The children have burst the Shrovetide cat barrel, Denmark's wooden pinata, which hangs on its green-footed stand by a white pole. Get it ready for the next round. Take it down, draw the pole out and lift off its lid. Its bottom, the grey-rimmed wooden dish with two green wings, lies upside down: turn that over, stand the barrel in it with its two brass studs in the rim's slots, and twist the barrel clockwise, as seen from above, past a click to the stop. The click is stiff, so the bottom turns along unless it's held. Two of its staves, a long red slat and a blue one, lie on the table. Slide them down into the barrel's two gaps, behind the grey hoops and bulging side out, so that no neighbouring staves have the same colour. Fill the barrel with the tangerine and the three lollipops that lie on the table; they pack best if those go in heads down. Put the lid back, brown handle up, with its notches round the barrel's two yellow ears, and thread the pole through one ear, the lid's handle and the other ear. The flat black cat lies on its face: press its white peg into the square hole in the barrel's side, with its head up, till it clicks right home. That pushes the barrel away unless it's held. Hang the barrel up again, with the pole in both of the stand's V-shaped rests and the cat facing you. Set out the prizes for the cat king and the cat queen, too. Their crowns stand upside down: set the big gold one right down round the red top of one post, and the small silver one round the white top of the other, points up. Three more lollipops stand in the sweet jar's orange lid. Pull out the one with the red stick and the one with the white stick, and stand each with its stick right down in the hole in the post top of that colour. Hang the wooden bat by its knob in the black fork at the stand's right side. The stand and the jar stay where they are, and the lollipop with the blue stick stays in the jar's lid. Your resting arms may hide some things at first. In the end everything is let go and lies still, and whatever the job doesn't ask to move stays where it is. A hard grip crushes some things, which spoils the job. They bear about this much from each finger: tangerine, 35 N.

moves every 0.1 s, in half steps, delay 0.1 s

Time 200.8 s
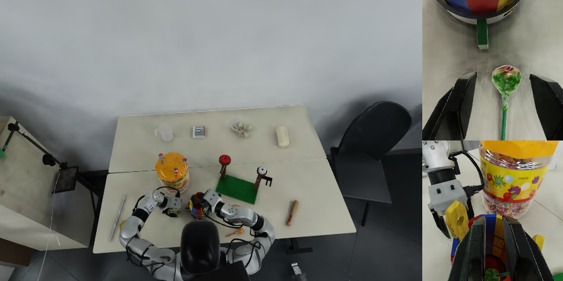C555 R485745346422533553556499583013e557748310 L462787342555583490483500401047e424735304

R502492494 L500514494
R502498496 L498512494
L496510496
L496508496
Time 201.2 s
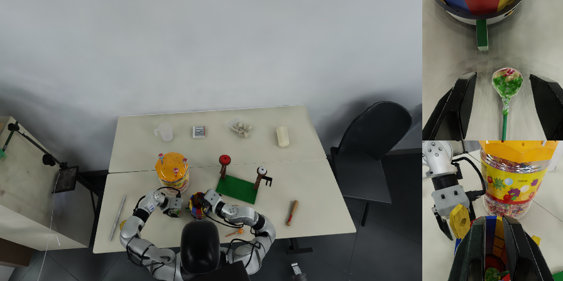C555 R486744346422533553555499583013e557747310 L463788342555583490483500401047e424736304

L496508496
L496508494
L498506496
L498504498
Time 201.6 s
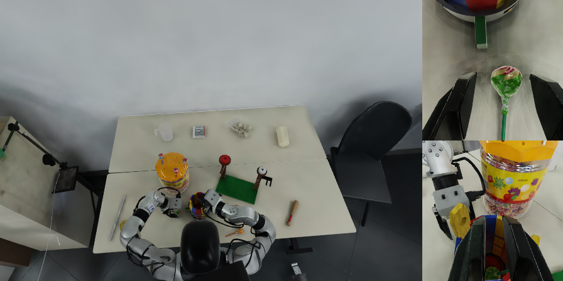C555 R486744346422533552555499583013e557747310 L462789342554583490483499401047e424736304

L500502498
hold
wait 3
R502498498488490505500 L500500500500502500460
R504494496477482511500 L500500500500502500460
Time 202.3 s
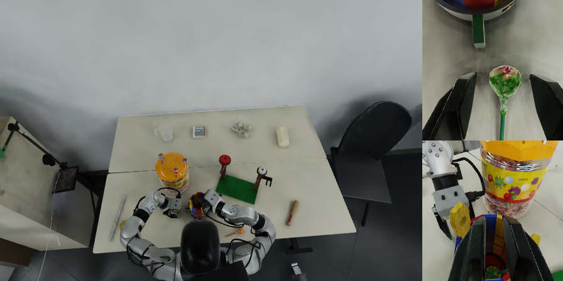C555 R486744345420534550554501584013e558747310 L462789341554583489483499401033e424736304

R506492496471478514507 L500500500500500500468
R504490494469476516507 L500498502500500500477
R508488494469476516508 L500500500500500500477
R512486493469476516505 L498500500500500500477
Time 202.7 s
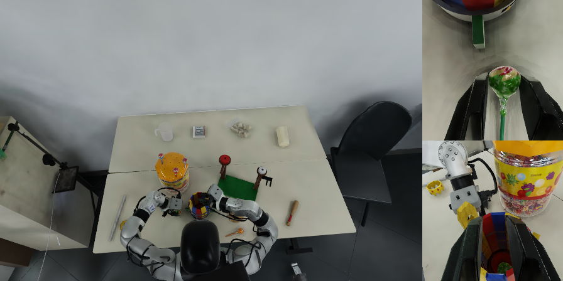C555 R487743345412535532541521589020e559744310 L462789341554583489482499402025e424736304

R519480491469476516505
R521476487469476516500
R525472487471478516500 L500470500
R525470487473480514500 L502440498
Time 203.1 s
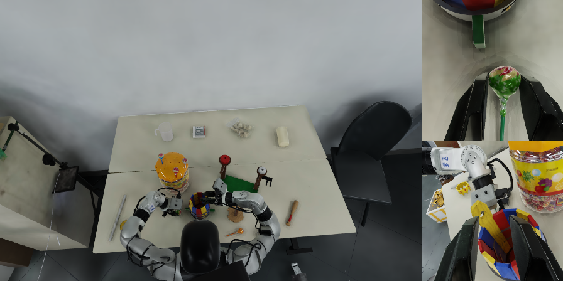C555 R491740343406531514526540588025e561741311 L462789341554584489482499402025e423735304

R523472489479482513500 L504424498502500498490
R529468486475480513500 L511430487514506497490
R537464484473478514500 L518438473522516495490
R543462484469478512500 L526444465530522494490
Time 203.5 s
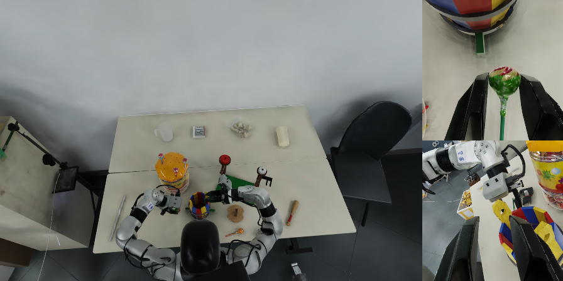C555 R496733341403523497510555583025e562736312 L462777339553584493479505402025e421729301

R543462484469478514500 L532448462534526494490
R529476490479486509500 L533452458536528494490
R514492497490494503500e508478496 L533452458536528494490
Re508484496 L531454458536528494490
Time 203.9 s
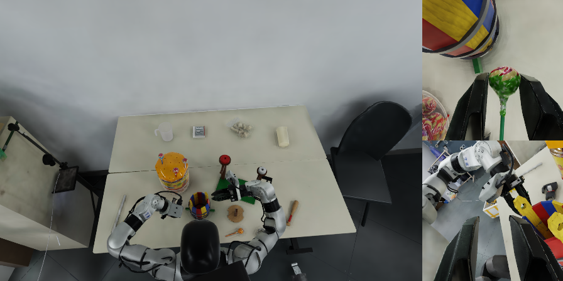C555 R501729339402517486501566575025e563731313 L467768333555583502464526410025e417723293

L529454458536528494490
R496496496 L529456458536528494490
R498494498 L529456458536528494490
R500494498 L528458460536528496490
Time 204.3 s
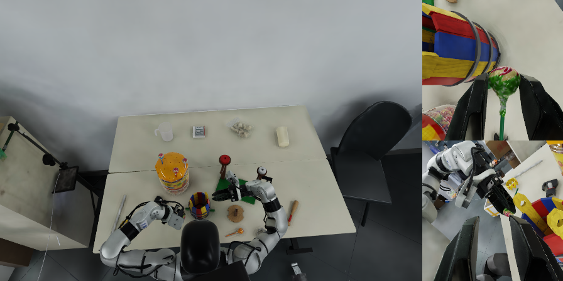C555 R501729339402517485500566575025e564730312 L472760326559580512453546425025e416717285

R500496500 L528460460534528496490
L528464464534528496490
L528466468534526496490
L529470476534526496490
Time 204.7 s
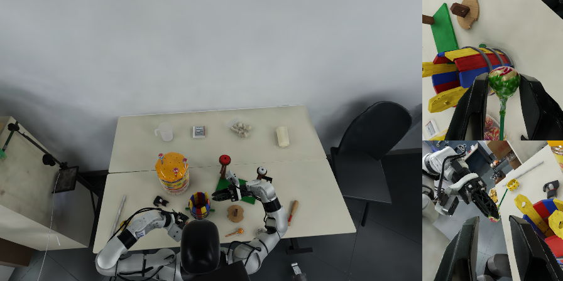C555 R501728339402516485500566575025e564730312 L477753321563575519443562446025e417712279

L529474482534526496490
Re504490496 L527480490534526496490
Re504490496 L524484495534524496490
L526488504532524496490
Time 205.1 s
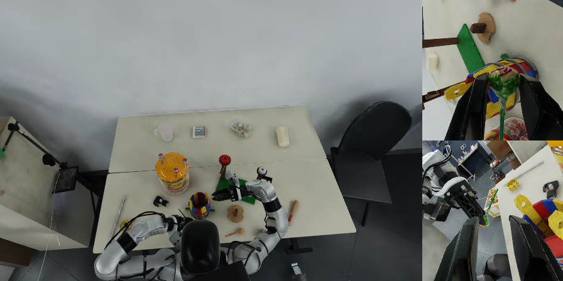C555 R501728339402517486500566576025e564729312 L482748319569568525438573472025e417710277

L527490510532524496490
L529492514532526496490
L527494518534524498490
L525494519536524496490
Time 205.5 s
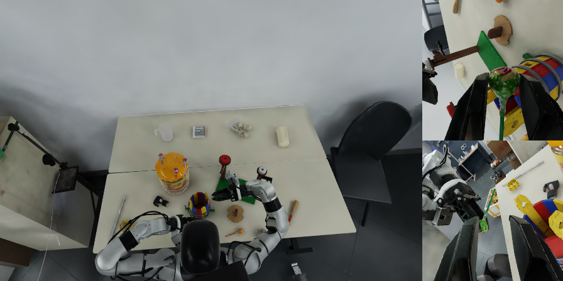C555 R501728339402516485500566575025e565729312 L488746320575561525437578498025e416713282

L525494523536522496490
L525494523534522496490
L525494521534524496490
L513498517522514497490
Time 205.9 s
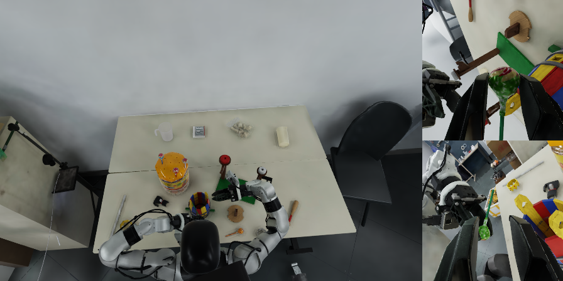C555 R501728339402516485500566575025e565729312 L493745323581553526442577525025e416717288

L513498515520512499490
L513498513520512499490
L517496513522514497490
L507498512514508499490e503522516
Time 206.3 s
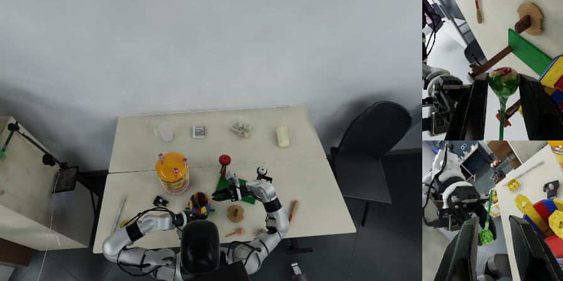C555 R501728339402516485500566575025e565729312 L496744325584549525445573540025e417721292

L507498510512508499490e503524516
L509496511514508499490
L511494513518510499490
L511498513516510499490
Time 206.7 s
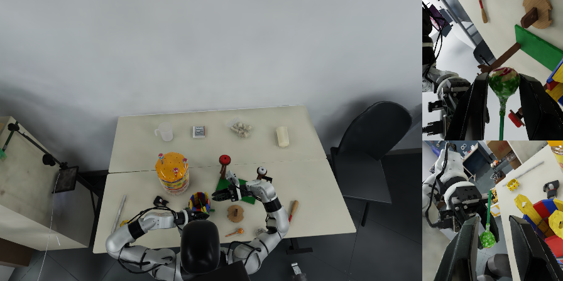C555 R501728339402516485500566575025e565729312 L498744326585546524448570549025e417724295

L508498508512506499490
L504500506506502498490
hold
hold
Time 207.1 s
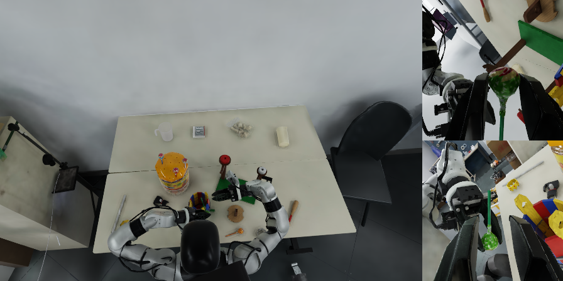C555 R501728339402516485500566575025e565729312 L499743327586545524450567555025e418725297

hold
R480502493502498498500
R463504488502496498500
R465502486502496498500
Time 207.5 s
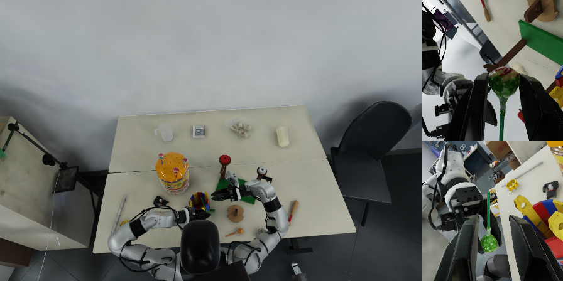C555 R498729339403517485500565576025e564729313 L499743327587544524451568555025e418725297

R471502488502496496500
R473504488
R471504488502496498500
R477504489
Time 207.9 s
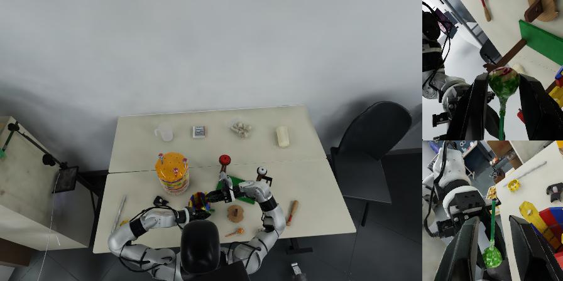C555 R493729337403518484499564577025e562730315 L499743327587544524451568554025e418725297

R484502493502498498500
R486502493
R482504493
R480504493
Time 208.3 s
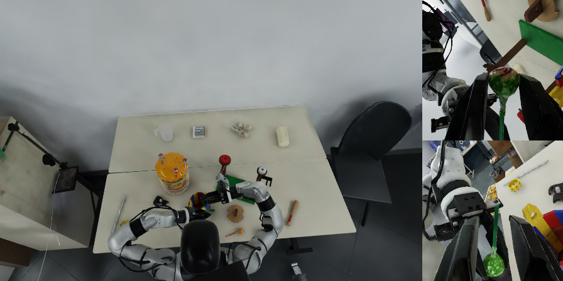C555 R491729336403519484500564577025e561731315 L499743327587544524451568554025e418725297

R480504493
R486502495
R492500496502498500475
R496500498502498500475e492508506
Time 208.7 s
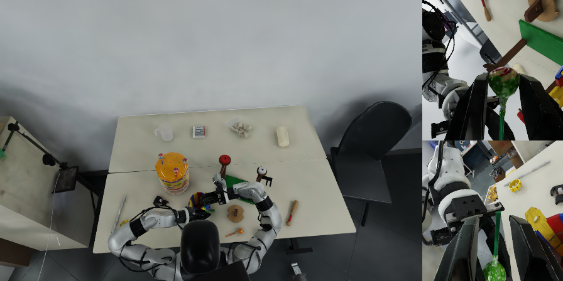C555 R489730336403519484499564577012e560732316 L499743327587544524451568554025e418725297

R496502498500498500489e492508506
R498498496
R498498496
R498498496
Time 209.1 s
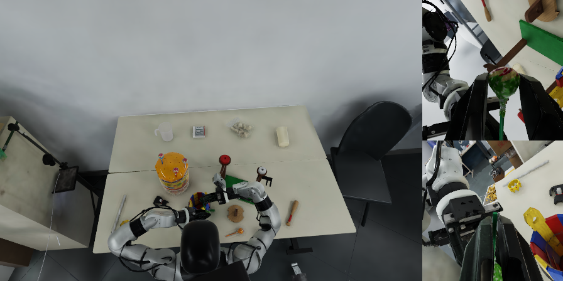C555 R489730336403519484500564577003e559732316 L499743327587544524451568555025e418725297

R498498496
R498500496
hold
hold
Le504528506
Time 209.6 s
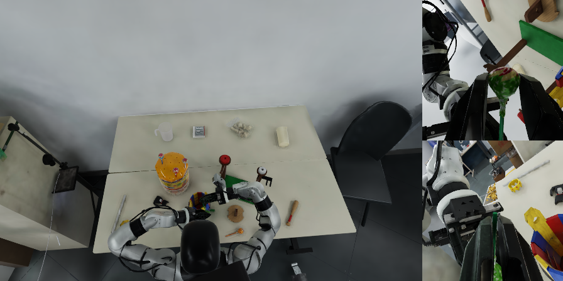C555 R489730336403519484500564577003e559733317 L499743327587544524451568555025e419727297

Le509558511
Le517574515
R498494498 L496494502e525574517
R498492498 L496494502e531570518
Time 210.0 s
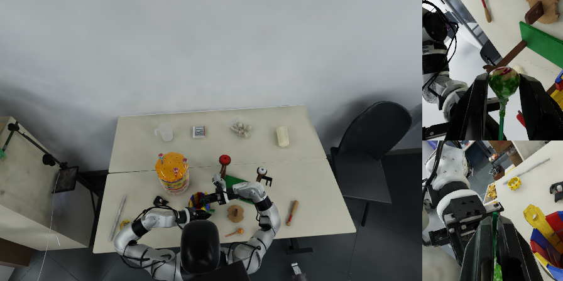C555 R489731336404520483500564577003e559733316 L499744327587544523451569554025e421736299

R498494498 L496494502
R498494498 L496496502
R498496498 L496496500
hold
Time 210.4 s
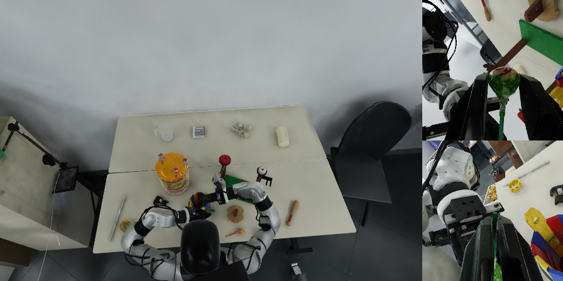C555 R488730336403519484499563577003e559733317 L499743327587544524451568555025e423742300

hold
hold
hold
hold
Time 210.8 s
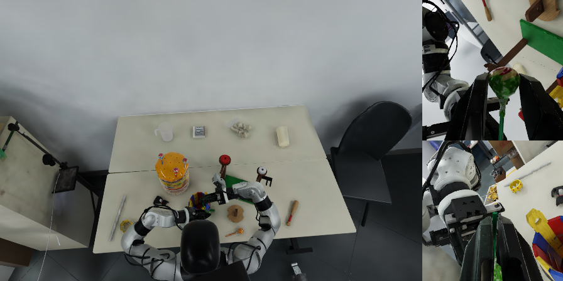C555 R488729335403519483499563577003e559733317 L499743327587544524451568555025e423742300

hold
hold
hold
L500502500498500500516
L500500500500500500516
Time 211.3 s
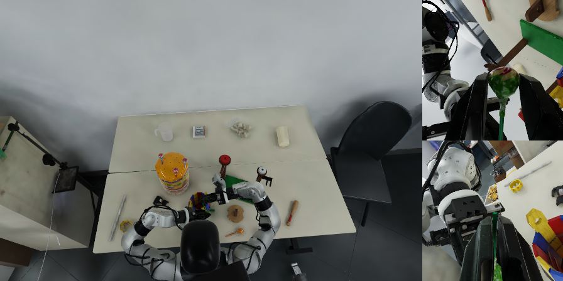C555 R488730335403519483499564577003e559733317 L499743327587544524451568555026e423742300

L500500500500500500513
R500502508 L502500496
R500502508 L502500496
R500502508 L502500496
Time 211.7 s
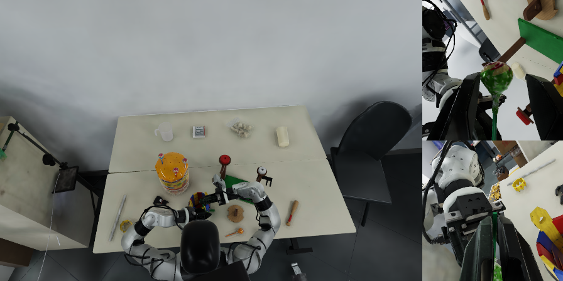C555 R488729334404518481497564576003e559733317 L498743328586544525450568554040e423742300

R502502506
R502502504 L475488490
L447476485498500500500
L443474485
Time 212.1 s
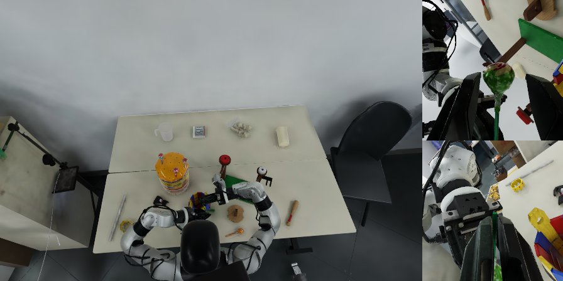C555 R488730335403519482498564577003e559733317 L495742326586545524450568554040e422742297

R497504510512510495498 L444484495492494492500
R493508518523520489498 L440500504487488485500
R489506517531524488498 L433518518479478483500
R485502513531522490498 L434522526479474481500
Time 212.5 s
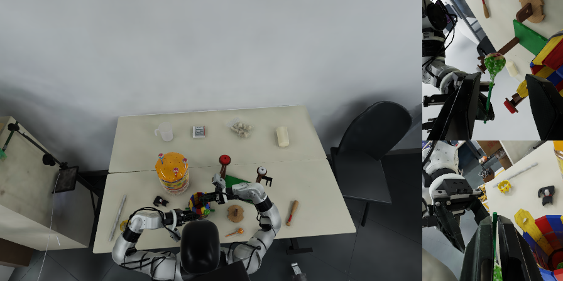C555 R488732338404526495511554583003e560733316 L484743326588541526452577543040e418742288

R485502515531524490498e496514498 L436530530477472481500
R487502515531524490498e494516500 L436534530477474481500
R489502515531524490498 L436536530475474481500
R489504517531524488498 L436538530475474481500
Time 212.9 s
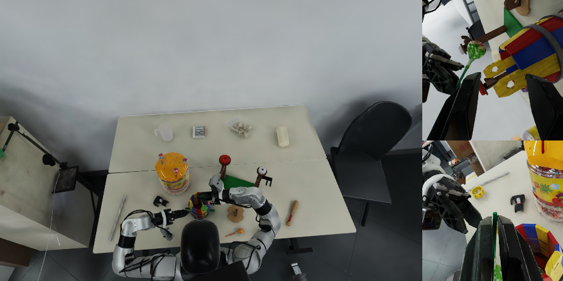C555 R486733342407533516528536589003e559735316 L473749331587534535457588521040e419746281

R487506515531524490498 L436538528473472480500
R485508515529524490498 L436540526473472480500
R487510515529524488498 L438538524471474478496
R489512519529526488498 L442536525473474478500
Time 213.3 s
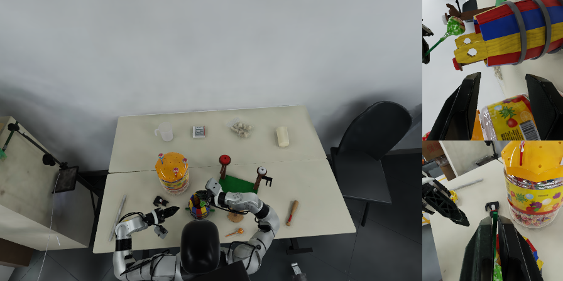C555 R483734345413534536543517589003e558736316 L462757336585530544467595499039e420749278

R489522515527522490498 L449536521471474478500
R491532516523518491498 L453532517471474478500
R495548510514512493498 L459524516471474476500
R498558508510508495498 L461520516471472476500
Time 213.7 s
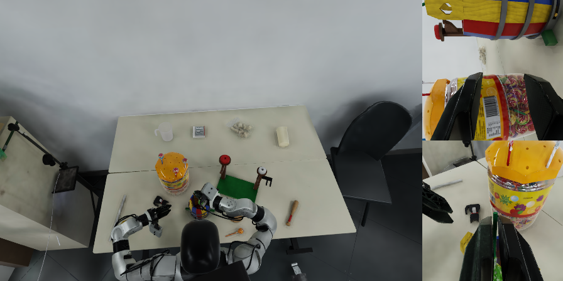C555 R482739348419533549553504585003e557741315 L454763340580527553482596478036e420749276

R498568504506504496498 L467514514471472478500
R498568502506500498498 L469512512471472478500e489476485
R498560500 L477508511471474478500
R496548498 L483504511473474478500
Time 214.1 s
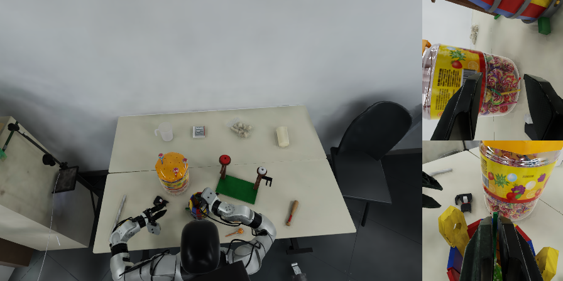C555 R482751349421534552555502583003e557747310 L448767342574528562500591458036e419747274

R494526496 L485500511473474476500
R496512498 L485500509471474478500
R498504498 L485500509471474478500
R498504496 L487500509471474478500
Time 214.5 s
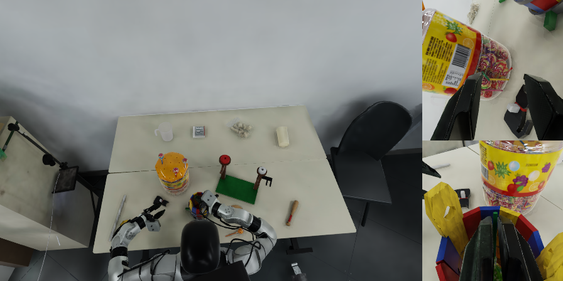C555 R482754349421533552555500584003e557750308 L445769343566530569521581445036e418745270

R498504496 L487502509473474478500
R498504496 L486502507473474478500
R498502496 L486504507471476478500
L486502507471476478500
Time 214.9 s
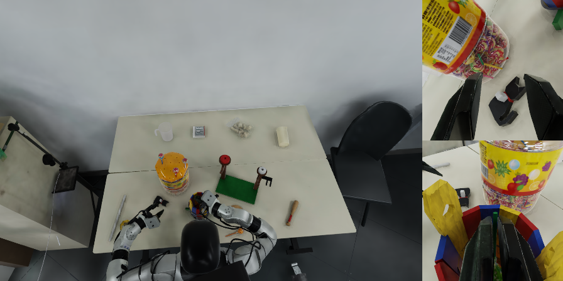C555 R482755348421533552555500584003e557750308 L442771344558534574541567438036e417742268

L487502509471474478500
L488504507471474478500
L487502509471474478500
L486502507471474478500
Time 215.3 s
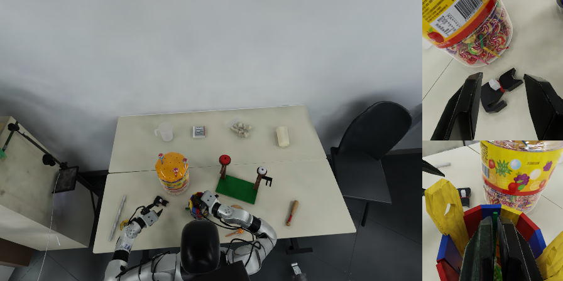C555 R482755348421533552555500584003e557750307 L440773346551539577559548436036e416739267

L486504507471474480500
L486504507471474480500
L488504507471476478500
L488506505471474478500
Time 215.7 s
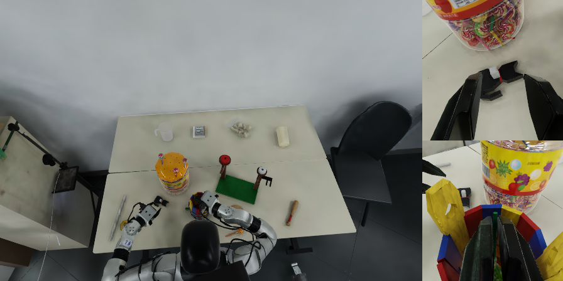C555 R482755348421533551555500584003e557750307 L437774347544547577575528440036e416736268

L488506505473476480500
L490502507473476480500
L492500506481484487500
L494500504481484487500
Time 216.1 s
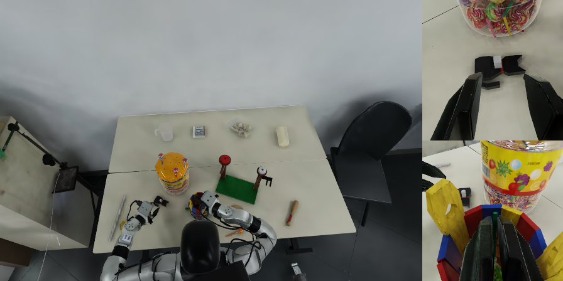C555 R482755348421533551555500584003e557750307 L435776347539554575586509449036e415735270

L492502506479482485500
L494498506483486489500
L494500502490494495500
L496500498
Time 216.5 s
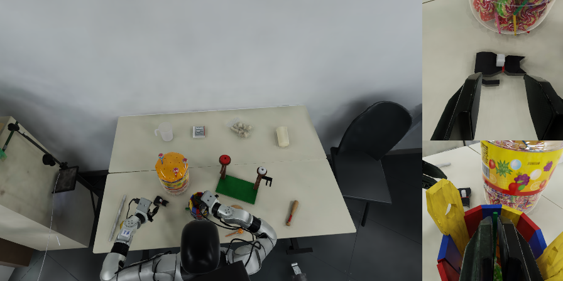C555 R482755348421533551555500584003e557750307 L434777348537558573590498457036e415734271

L498496502
L498494502
L498494502
L498494502
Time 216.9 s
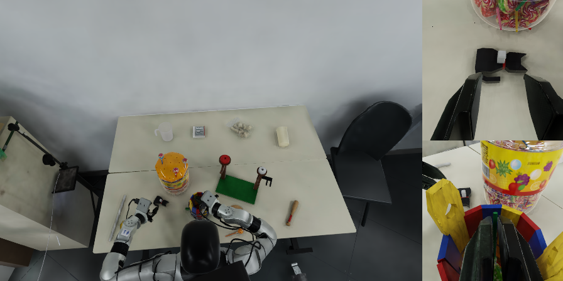C555 R482755348421533551555500584003e557750307 L433777348536559572590498457036e415734271

L498496502
hold
hold
hold
R500500500500500500514
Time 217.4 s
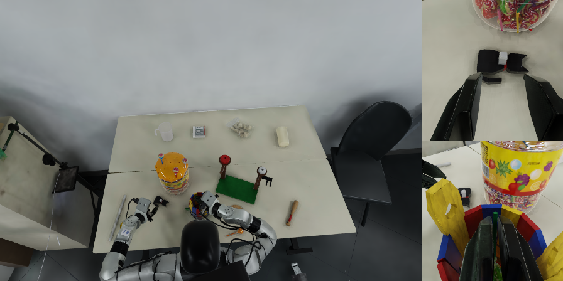C555 R482755348421533551555500584003e557750307 L433776348536559573590499456036e415733272

R500500500500500500510
R500500500500500500506
hold
hold
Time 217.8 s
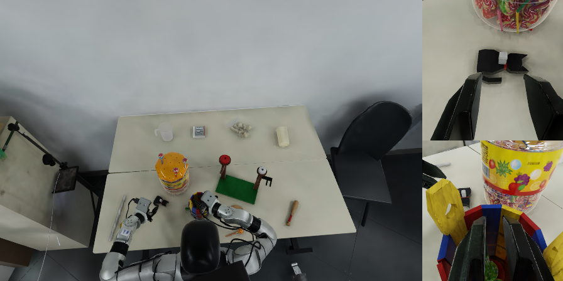C555 R482755348421533551555500584013e558750308 L433777348536559573590499456036e415733272

hold
R512474493
R523448483
R525444479498498498500
R536468466497492490500 L509514515
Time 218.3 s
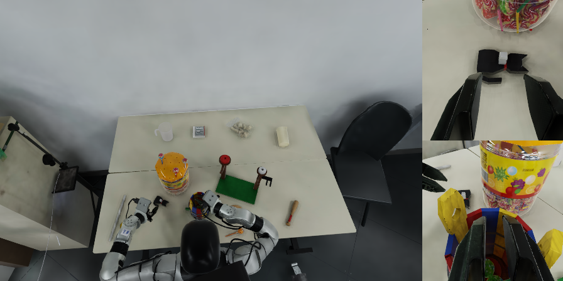C555 R485748347421533552555499584012e560746307 L433776348536559573590499456036e415734273

R551494453495486480500 L518530529
R538502462495488484500 L517532521
R534510460495486484507 L513546513494500500500
R541520454493484480507 L515542517
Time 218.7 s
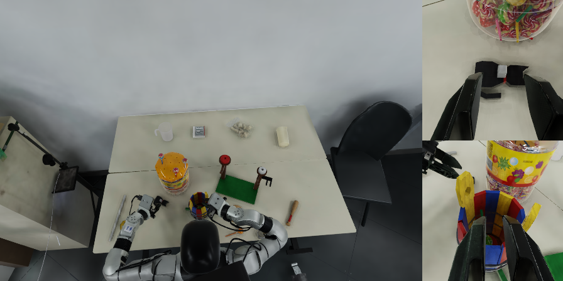C555 R492748340421542546548495587015e567739304 L436780353537558573590499456036e415738276

R547524457495484476500 L517536523
R545524455495482476500 L515536517
R551528455496480472500 L515532517
R542522470497486476500 L513524513
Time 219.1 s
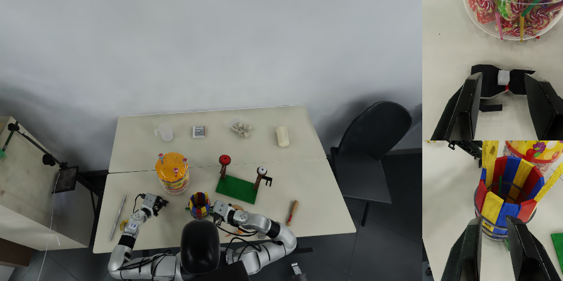C555 R500753330425556534536493593019e572734298 L438784357537558573590499455036e417742280

R540520474500486474506 L510516507
R542528470498482470506 L508508500
R546540469496480462505 L510504503
R542540474496478462500 L510502503
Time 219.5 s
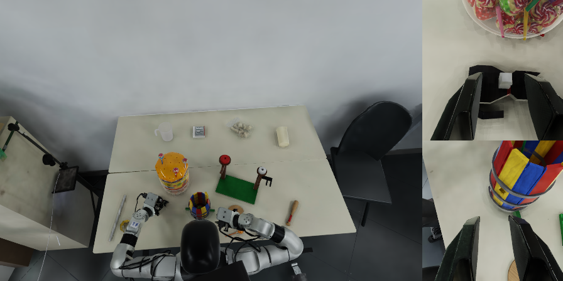C555 R507758324432569524523488597025e574730295 L438786358537559572590499456036e418744281

R535544480494478462500 L510502503
R531548484492480461500e492468528 L506502500
R529548486492480459500e486474539 L504500500
R529554482488480459500
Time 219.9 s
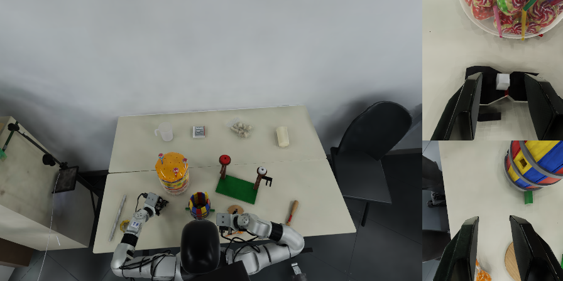C555 R511764321446583515504485599026e573725299 L439786358537559572589498455036e418744281

R529556480486480459500
R531556478488480457500
R527540484492488469500
R525536479492488471500
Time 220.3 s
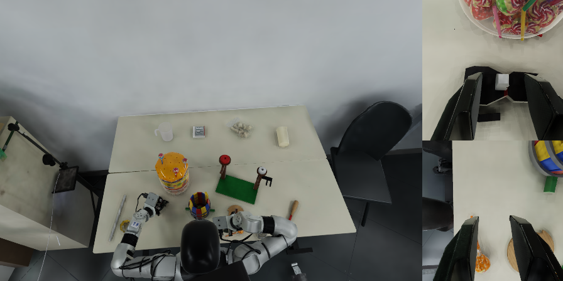C555 R514771319464593504488491599026e569724307 L439786358537559572589498455036e418744281

R521534483494488474500
R521530487496486474500
R521524489497494480500
R516518493497494484500e487484515
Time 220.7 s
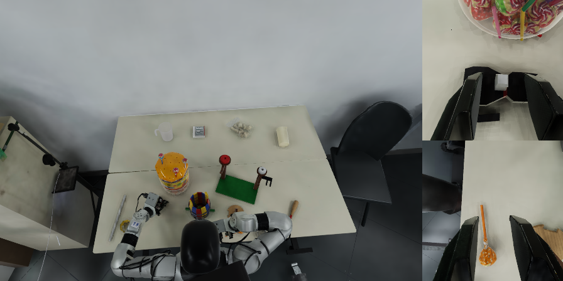C555 R517776317476597500480496598026e565723312 L439786358537559572589498455036e418744281

R513516491497492486500e485480517
R513520487493492484500
R515522487493496484500
R514520493495496484500
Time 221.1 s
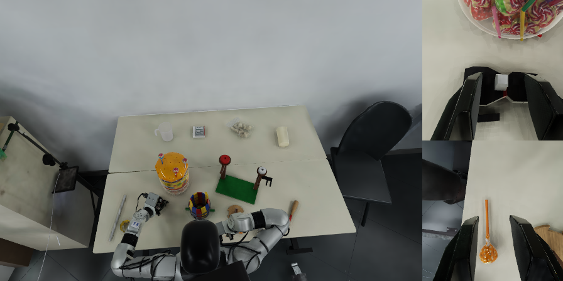C555 R518778315483599498472497596026e562721315 L439786358537559572589498455036e418744281

R514514499497500486500e485486513
R512508503499502490500e492484508
R508506498496504496500
R506506496496504498500
